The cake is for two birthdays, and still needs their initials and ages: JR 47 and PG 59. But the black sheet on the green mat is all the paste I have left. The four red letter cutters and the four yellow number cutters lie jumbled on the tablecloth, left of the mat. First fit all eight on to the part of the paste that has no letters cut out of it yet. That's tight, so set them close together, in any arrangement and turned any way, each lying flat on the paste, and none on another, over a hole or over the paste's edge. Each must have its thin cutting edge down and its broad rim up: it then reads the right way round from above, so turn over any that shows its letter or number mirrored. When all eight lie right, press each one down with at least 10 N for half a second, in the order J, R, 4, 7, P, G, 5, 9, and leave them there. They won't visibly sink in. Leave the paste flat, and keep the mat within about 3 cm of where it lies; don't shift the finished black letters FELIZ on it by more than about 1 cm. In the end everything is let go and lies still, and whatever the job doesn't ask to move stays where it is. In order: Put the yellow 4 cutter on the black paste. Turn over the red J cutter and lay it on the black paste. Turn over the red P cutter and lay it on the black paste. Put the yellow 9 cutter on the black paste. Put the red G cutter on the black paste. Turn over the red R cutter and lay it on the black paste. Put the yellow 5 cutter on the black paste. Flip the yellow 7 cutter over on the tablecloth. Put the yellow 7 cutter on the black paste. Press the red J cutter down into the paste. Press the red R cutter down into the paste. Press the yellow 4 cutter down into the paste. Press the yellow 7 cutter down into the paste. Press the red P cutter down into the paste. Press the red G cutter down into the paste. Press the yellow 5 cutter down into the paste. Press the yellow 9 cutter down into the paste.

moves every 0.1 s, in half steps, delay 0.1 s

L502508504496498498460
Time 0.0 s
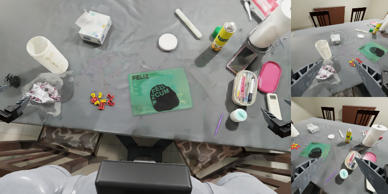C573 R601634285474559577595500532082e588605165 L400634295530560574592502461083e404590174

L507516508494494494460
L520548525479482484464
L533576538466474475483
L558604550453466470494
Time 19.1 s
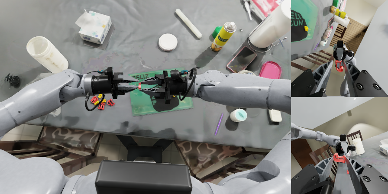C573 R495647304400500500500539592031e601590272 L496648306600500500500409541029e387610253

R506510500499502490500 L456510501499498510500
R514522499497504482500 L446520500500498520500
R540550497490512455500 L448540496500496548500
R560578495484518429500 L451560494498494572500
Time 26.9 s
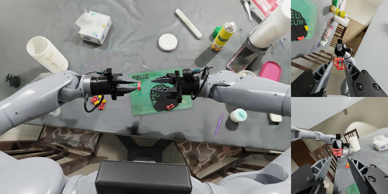C573 R502647304400502501502542591041e606589265 L496647305600500501500408540028e387609253

R486502495
R494500498
hold
hold
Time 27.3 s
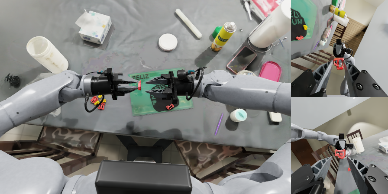C573 R500647303400500499499541591041e604591268 L496647305600500501500408540028e387609253

R490500501
R482498503502500500500
R478498502
R474498500
R478500498
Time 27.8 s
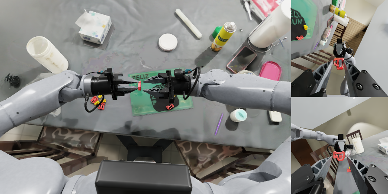C573 R497647304400501500500540591041e602591270 L496647305600500501500408540028e387609253

R484498497
R492500497
R496500498
hold
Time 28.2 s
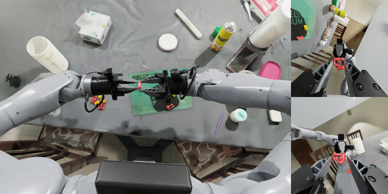C573 R495647304400501499500541591041e601591271 L496647305600500501500408540028e387609253

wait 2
R498500498502500500494
R498500498502500500494
R500500498500500500488
R500500500500500500488
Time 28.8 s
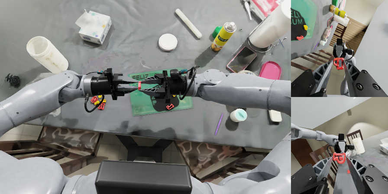C573 R494647304400501499500540592033e601591271 L496647305600500501500408540028e387609253

R500500500500500500488
R500500500500500500488
R500500500500500500494
R500500500500500500494
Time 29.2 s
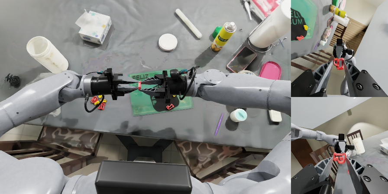C573 R494647304400501499500540592032e601591271 L496647305600500501500408540028e387609253

R500500500500500500494
R500500500500500500504
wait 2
L500500500500500500514
L500500500500500500507
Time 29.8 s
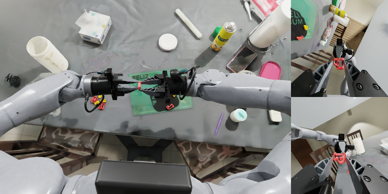C573 R494647304400501499500540592032e601591271 L496647305600500501500408540032e387609253

hold
hold
hold
hold
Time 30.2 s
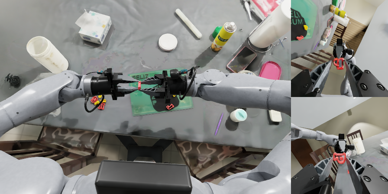C573 R494647304400501499500540592032e601591271 L496647305600500501500408540036e387609253

hold
L488500501
L476500500
R502506502496508494500 L454510504503502512500
R506514504491516491500 L438522507508504521500
R514522503483528485500 L429544518518508547500
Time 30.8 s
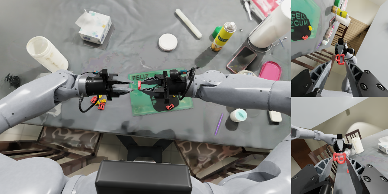C573 R495648304400504505506543590032e603590269 L488649304600508498508408538036e385606251

R516530505476538480500 L425568522526512572500
R518530503474542478500 L410582531533518590500
R518528503474542478500 L400598532534524604500
R520532502470546478500 L398604532530526604500
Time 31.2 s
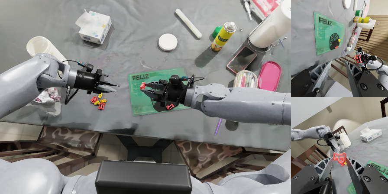C573 R498656306408524532540554574032e608588263 L468671309572569494569429516036e385600251

R520536502468548476500 L406604526524528598500
R526552500454560474500 L419598518517524585500e527502564
R530566500442572473500 L435586513512522571500e533506568
R525570490436572471500 L455568510508516550500
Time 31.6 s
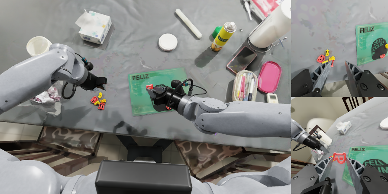C573 R506669309439556556577559524032e607588263 L448692313514599498599486494036e388601260

R519570488434568471500 L476556506504510530500
R513564493438564473500 L486544501501504516500
R514564499438562473500 L498536498
R508554501448550482500 L500520500
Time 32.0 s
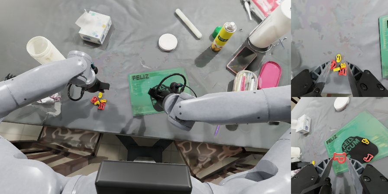C573 R514684307483591538582534455032e597593275 L445701314500600500599500490036e392603266

R504544504459542489500 L500508498
R514544499461540491500e479558508
R512542503465538495500e484566499
R510548497468534497500
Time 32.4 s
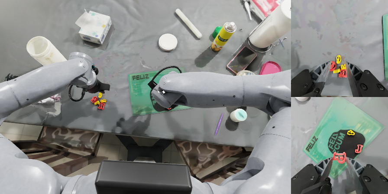C573 R517693307497599514566512426032e589602280 L445702314500600500599500490036e393604266

R512550497469530494500
R506542500484516497500e485550493
R500536502e495552484 Le500490506
R495524490 Le500490506
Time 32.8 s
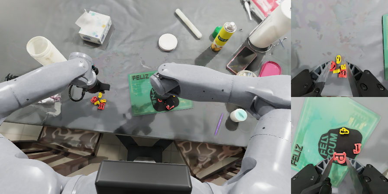C573 R518701307500600501556501417032e587610280 L445702314500600500599500490036e393603267

R502510494 L500498504
L500498502
hold
hold
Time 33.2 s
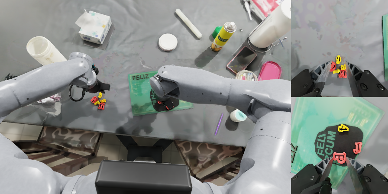C573 R518702307500600500556500417032e587613279 L445702314500600500599500490036e393603267

R502506502 L500510500500500500494
R502512502500496498500 L500520500500500500494
R502514500 L500524500500500500488
R498514498e499534486 L500524498500500500491
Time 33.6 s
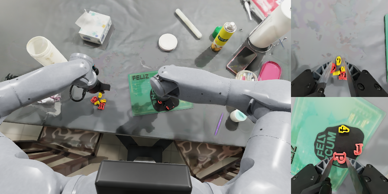C573 R518704307501600500557500418032e586614278 L445705314500600500599500490027e394604268

R498514498e501540482 L500518498498500500495
R495516492 L500516498
R502510496 L502508500
L500504498
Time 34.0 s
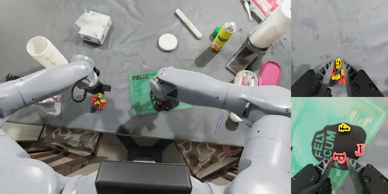C573 R518706307501600500557499418032e586618276 L445707314500600500599500490022e394605269

hold
hold
R500500500500500500514 L500500498500500500494
R500500500500500500511 L500500498500500500494
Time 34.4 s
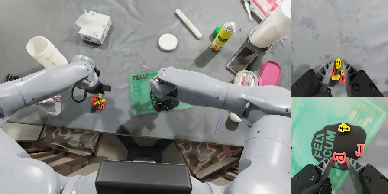C573 R518706307501600500557499418035e586618276 L445707314500600500599500490020e394605269

R500500500500500500506 L500500500500500500489
L500500500502500500491
L500500500502500500493
L500500498500500500495
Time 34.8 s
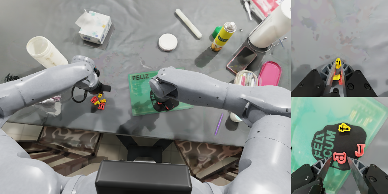C573 R518706307501600500557499418042e586618276 L445707314500600500599500490013e394605268

L500500500500500500495
R500492500 L500500500500500500504
R500484500
R500460502
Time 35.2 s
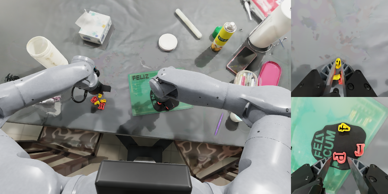C573 R518705307501600500558499418042e586617277 L445707314500600500599500490013e394605268

R500442502
R498452506e510488499
R500468506e506496498
R500488498
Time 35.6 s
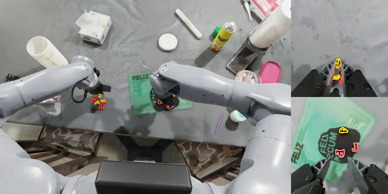C573 R518696307501600500558500418042e588615277 L445707314500600500599500490013e394605268

R500496498
hold
hold
R508496501502498502500 L500488500
R516492505504492502500 L500476500
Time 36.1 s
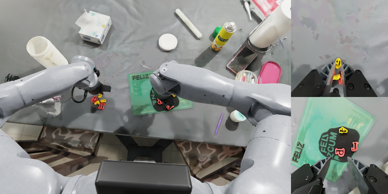C573 R518696307501600501558500419042e590614275 L445707314500600500599500490013e394604268

R549478514514474505500 L510456501500496500500
R578466520523460510500 L520444502500494500500
R608456524529452512500 L560460501502484498500
R622452526533446511500 L592482497504474500500
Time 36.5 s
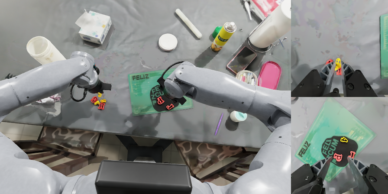C573 R530690311490598515579517441042e602608264 L450699314499600499600500498013e396603270

R630450526533446511500 L619494489502470500500
R634450524531448512500 L631496484500466498500
R634450524531448512500 L637496483498466498500
R634450524533448511500 L637498483500464498500e589524563
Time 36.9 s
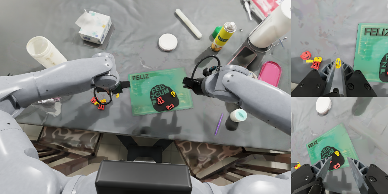C573 R552679316469590530593536488042e617597240 L474698311499600499597501524013e407608280

R624454522529456510500 L637498485500464500500e597524557
R614460519525458508500 L631496486500466500500
R579474514516474505500 L635496485500464498500
R549484508508486503500 L635498483500464500500
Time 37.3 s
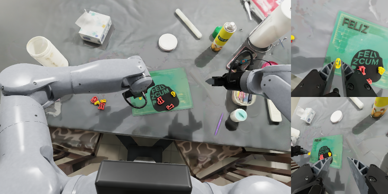C573 R572671320454582534589540522042e620592227 L501697308499600500586501551013e427613290

R520494504502494502500 L633498483500466500500
R508498503 L627498484498466498500
L591506487498476498500
L561514491500484500500
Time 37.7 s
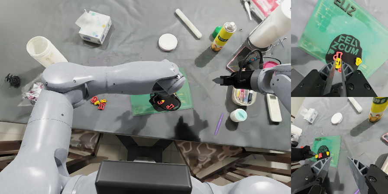C573 R574671320453581534588541525042e620592226 L525698305500600499572501570013e446618293

L528524496500492500500
L510528497
L498518500
L500506500
